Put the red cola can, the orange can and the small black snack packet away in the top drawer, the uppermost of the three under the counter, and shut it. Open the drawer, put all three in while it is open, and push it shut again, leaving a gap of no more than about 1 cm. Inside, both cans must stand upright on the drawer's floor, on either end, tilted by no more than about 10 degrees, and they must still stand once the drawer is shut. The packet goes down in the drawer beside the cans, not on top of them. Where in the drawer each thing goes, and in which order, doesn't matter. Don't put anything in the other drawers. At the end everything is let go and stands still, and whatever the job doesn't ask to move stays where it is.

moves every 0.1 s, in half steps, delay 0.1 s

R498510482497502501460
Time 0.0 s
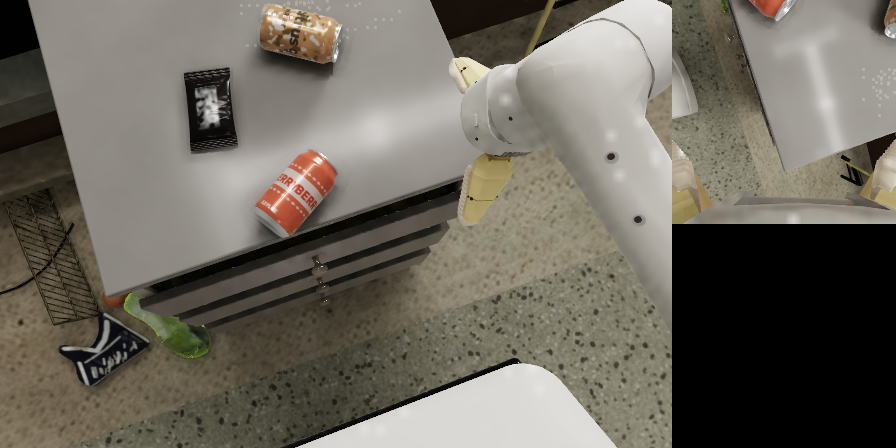C576 R534674316473595514505516401167e576632217

R496522464497506503460
R495536443490518509460
R494544432482528515460
R495552430479532516460
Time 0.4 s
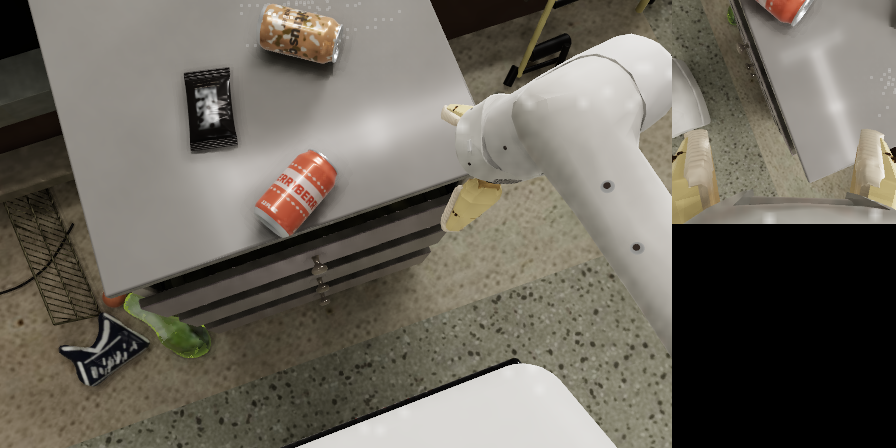C576 R532680308468594511496510401115e577631210

R492560433479534516460
R488566438478534515468
R487570442477534517482
R485574452477534517493
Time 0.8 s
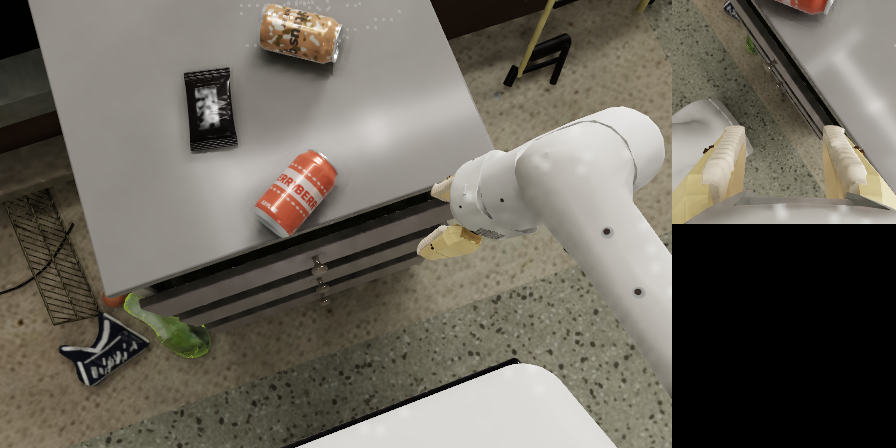C576 R528693295458591505472492404064e578630200

R485578459478534515500
R480582467478534515500
R478584473477534517500
R475586481477534517500
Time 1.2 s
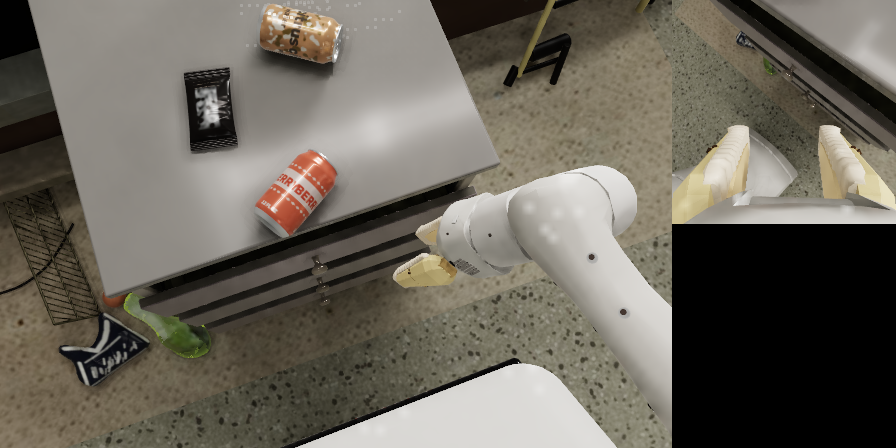C576 R524709288447585502451472417060e577630196

R475588487477534517500
R471588492477534517500
R470588496475534517500
R465584498475532517500
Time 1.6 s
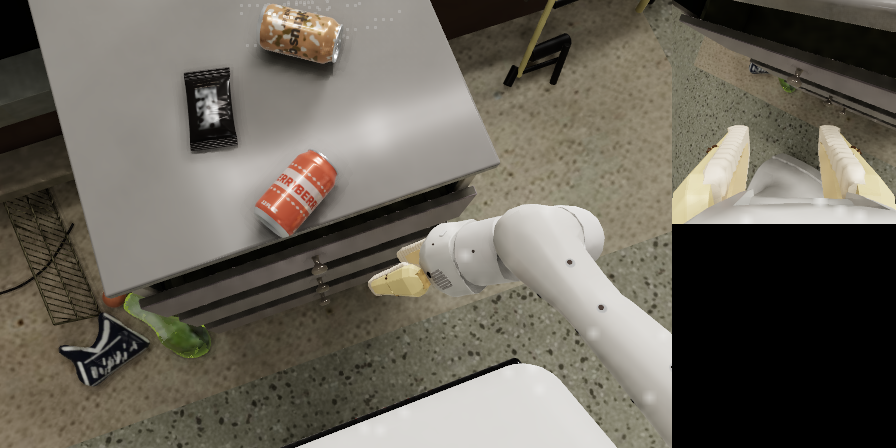C576 R517726286437578504438453437060e578631200

R464582500477530517500
R468568501480526514500
R475556500483520511500
R485530499492510506500
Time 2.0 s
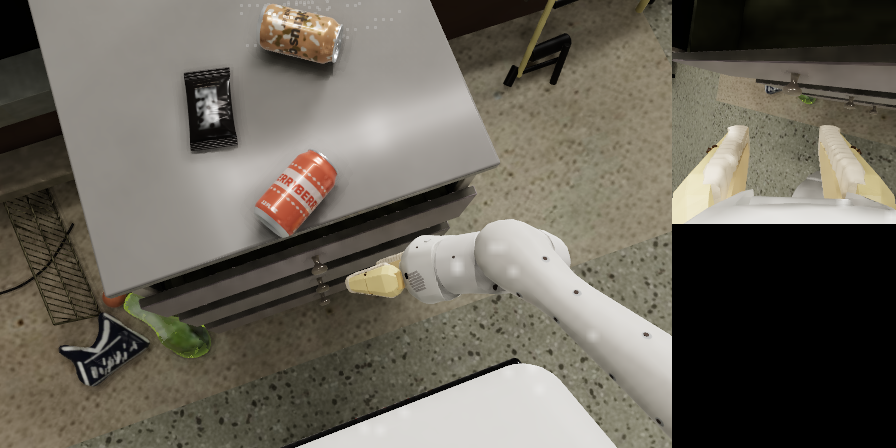C576 R510740286430571507433438459060e580633209

R497512497
hold
hold
R487520506494510506500
R473536511488518511500
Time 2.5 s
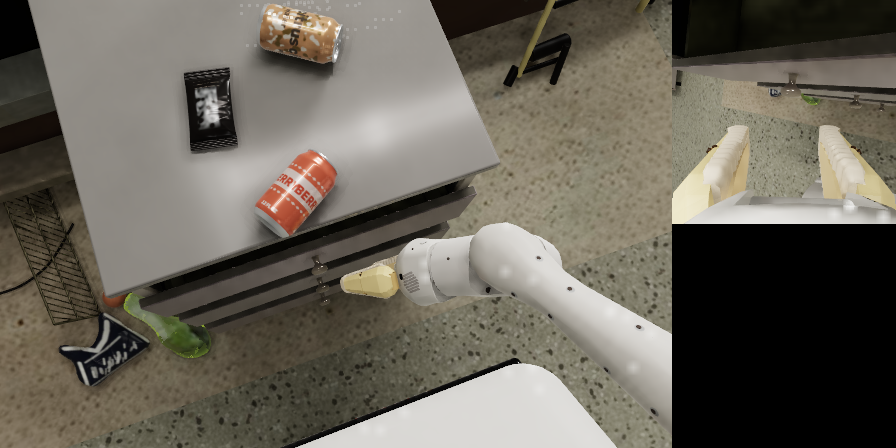C576 R508743287429570508433436463060e581635213

R455560514487516508500
R441570517489512507500
R433568510494504504500
R436562507
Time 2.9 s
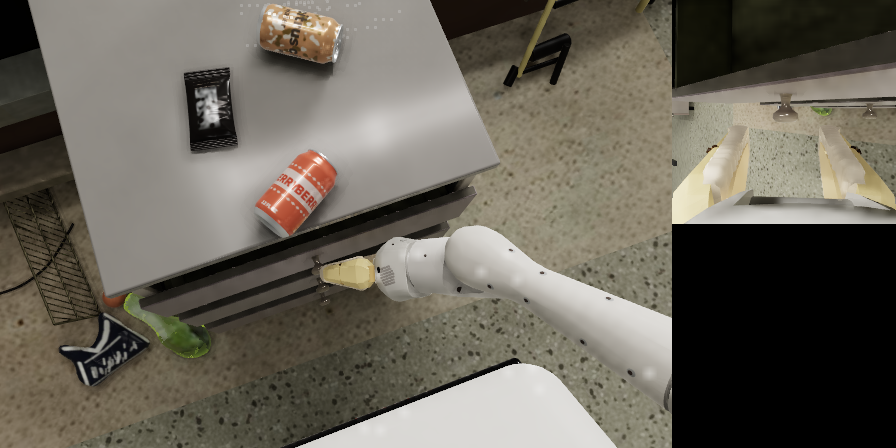C576 R499754291426566512433430475060e582639225

R450546503
R462534499
R482518498498498499460
R492506497498498499460
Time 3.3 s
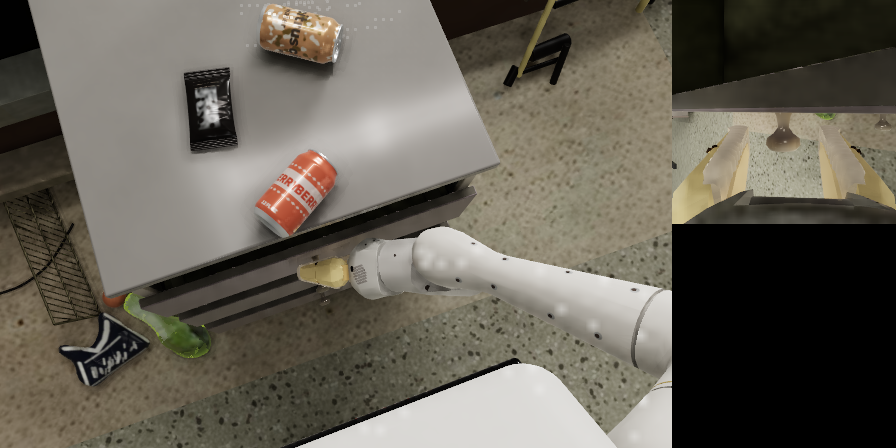C576 R490762292426566512433430475054e581644237

R500500500500500500460
R500500500500500500472
R500500500500500500477
R500500500500500500477
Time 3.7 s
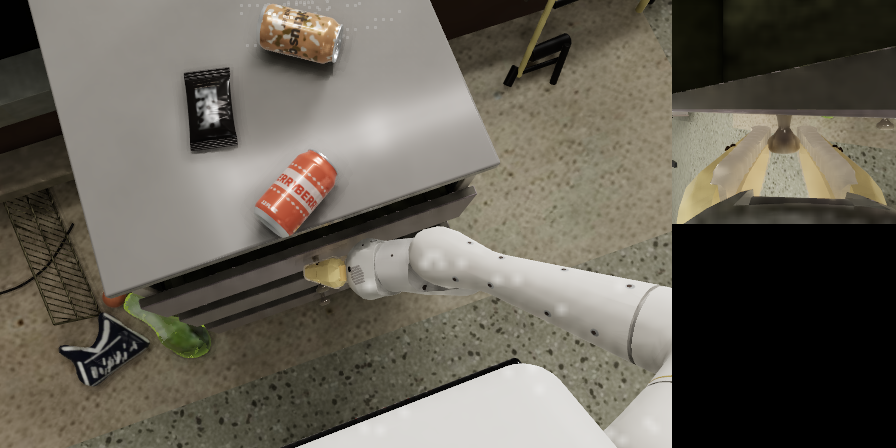C576 R490763292426566511433430475023e581644238

R500500500500500500477
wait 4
R504500489
R508500477
R513500462
R517500453
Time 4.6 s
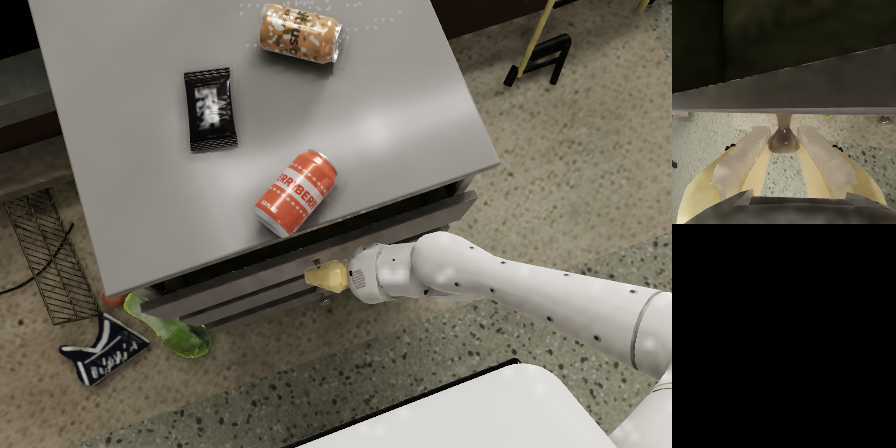C576 R491763289426566512433430475023e582644235

R523500442
R525500435
R529500425
R531500420
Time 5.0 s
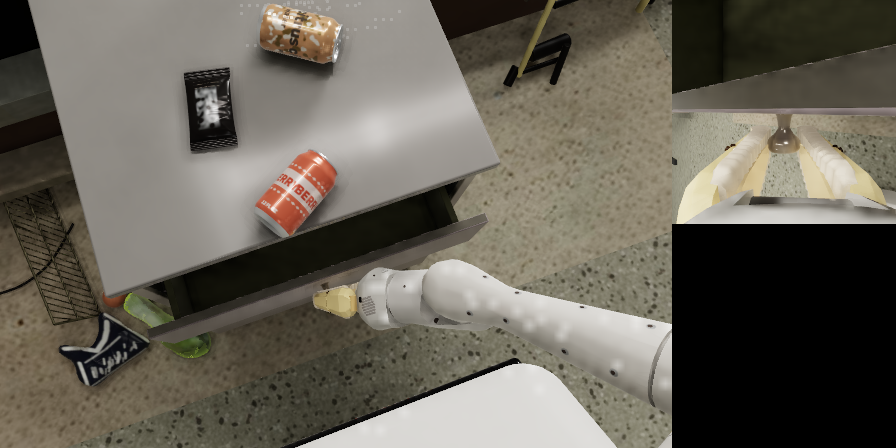C576 R495762278426566512433430475023e584643225

R532500416
R532500416
R534500417
R533500418
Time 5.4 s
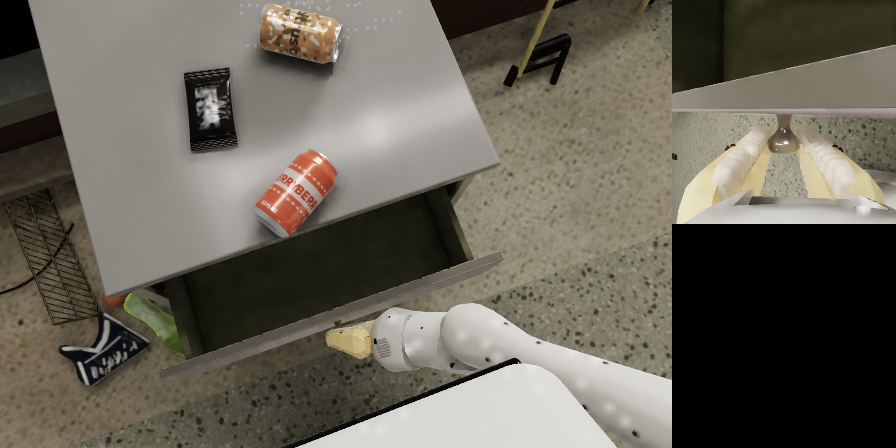C576 R501762262426566512433430475023e586641210

R531500426
R528500432
R524500443
R522502450
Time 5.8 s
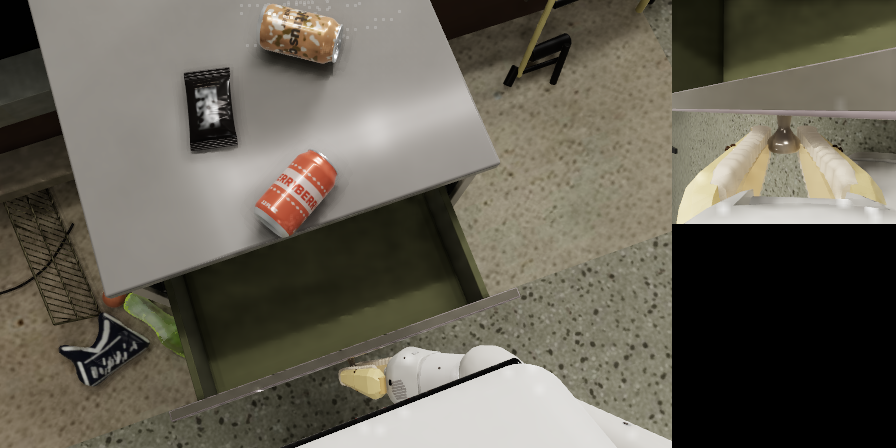C576 R506762248426566511434430475023e584639194

R517502464
R515502469
R510502482
R506502494
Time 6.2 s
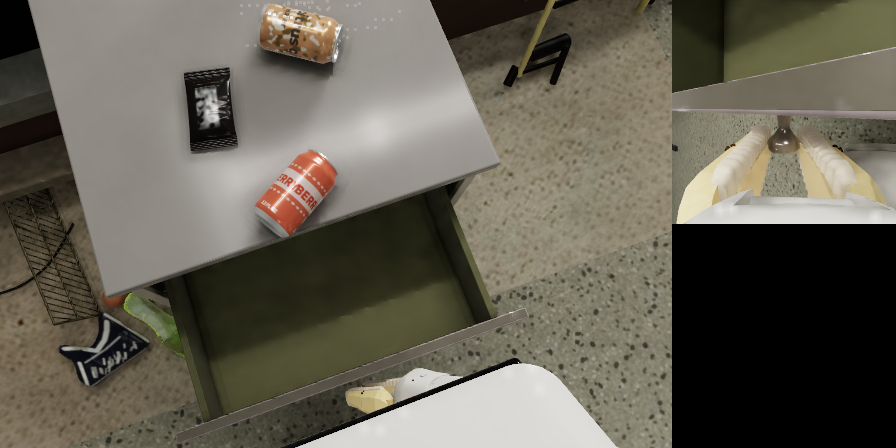C576 R508762241426566511434429475023e582638186

R504502499
R504502499
R504502499
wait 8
R504502499500500500537
R504502499500500500537
R502500501500500500531
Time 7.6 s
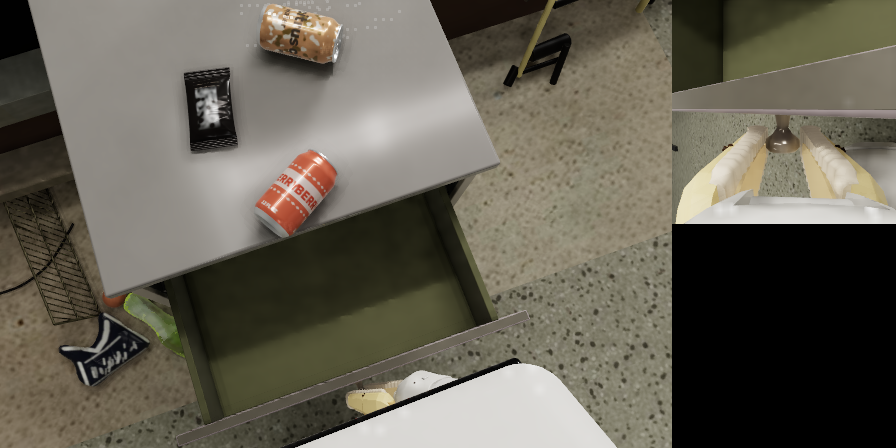C576 R509763240426566511434430475038e581638185

R500500500500500500511
hold
hold
hold
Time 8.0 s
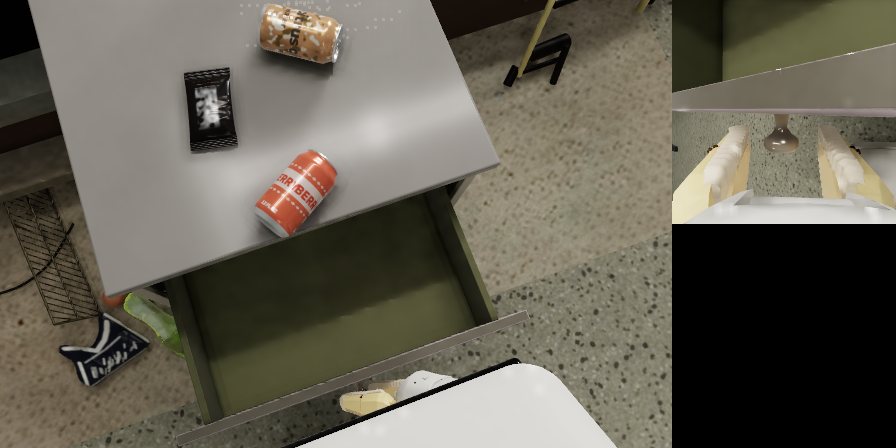C576 R509763240426566511433430475059e581637184

hold
R514486496
R528472493
R546452497
R554438498
R552414510510498497500
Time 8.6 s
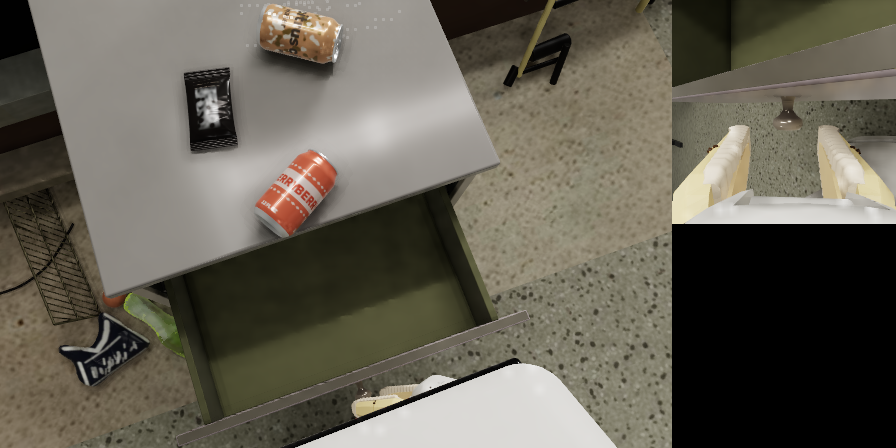C576 R515755238425565510435428476059e573634176

R546396519517492495500
R530386536523490495500
R512384549525488496500
R499388563525486496540
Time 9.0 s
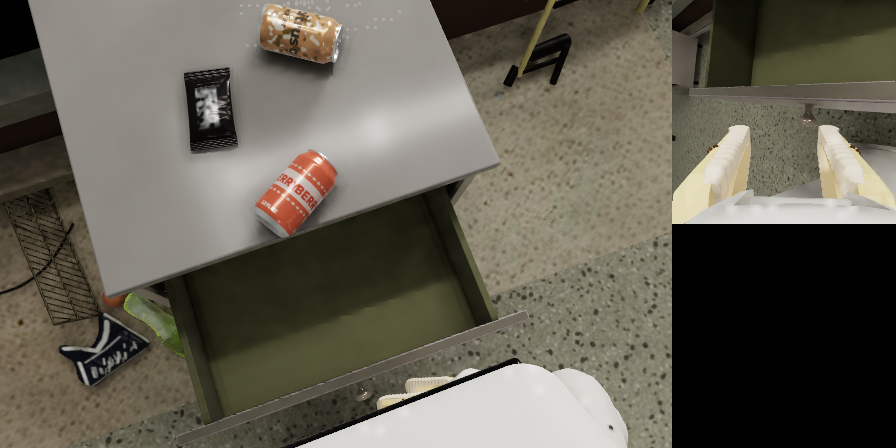C576 R522734243425565512436433464059e559629164

R492392571525486496540
R485398578522484497540
R483404583522484497534
R479412590523484500522
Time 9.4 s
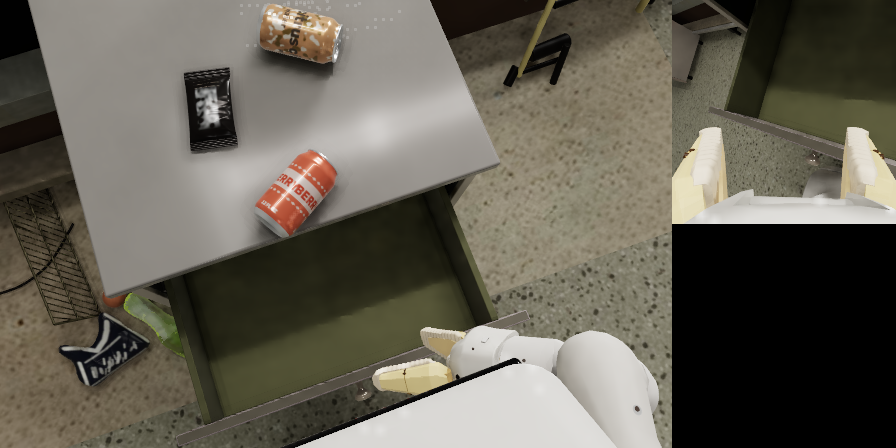C576 R521713258425565516438442447109e557628163

R477418594523484500509
R475426601522482499500
R473430607522482499500
R471442613521482501500
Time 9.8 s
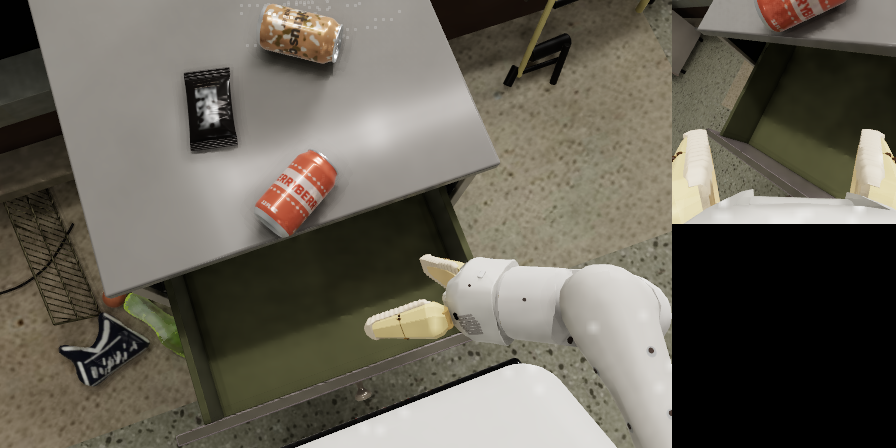C576 R517696278425563518444453432124e568630174

R470450615523484502500
R467460618521484501500
R466464620522482499500
R465474623522482499500
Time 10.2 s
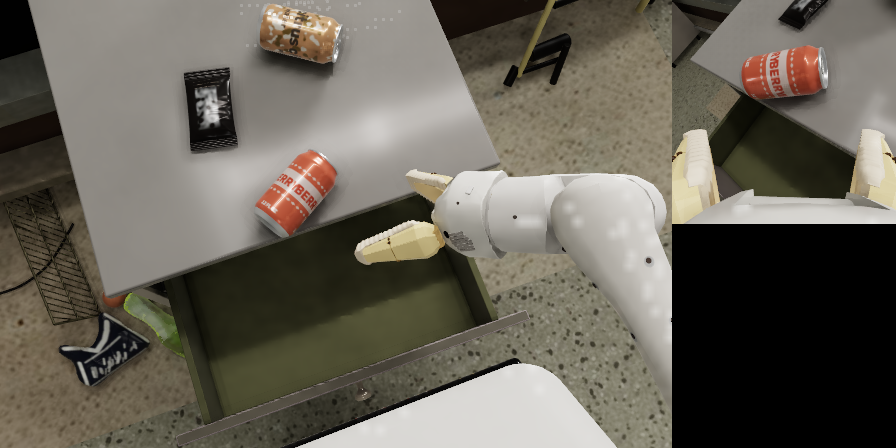C576 R512686301423561520452466420124e580634195

R465480623521482501500
R463488623519482500500
R462492625520482498500
R458500623522484499500
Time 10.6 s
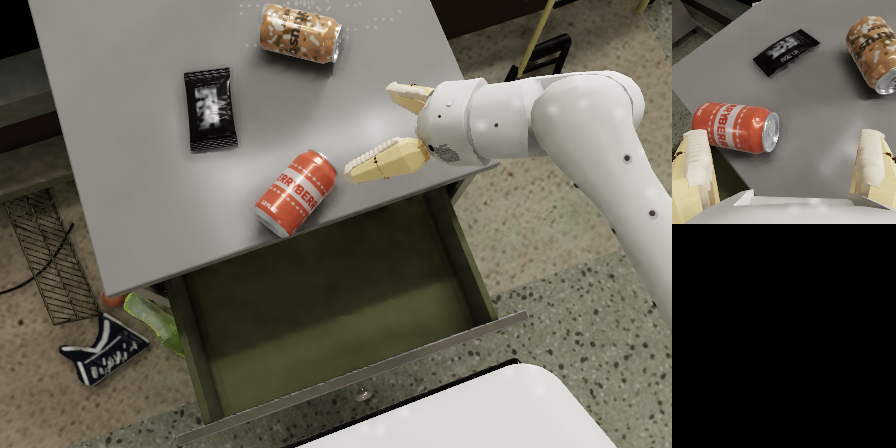C576 R507681327422559521461480410124e585640221

R457506623521484501500
R453516619519484500500
R450526616520484498500
R449536595513488498500
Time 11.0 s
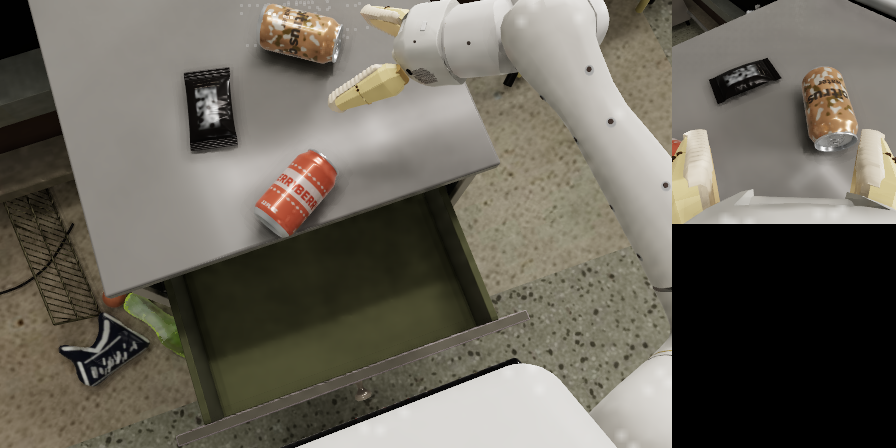C576 R500682352420556522471496405124e582649245

R451544574506492500500
R459542549
R467538533
R481522517
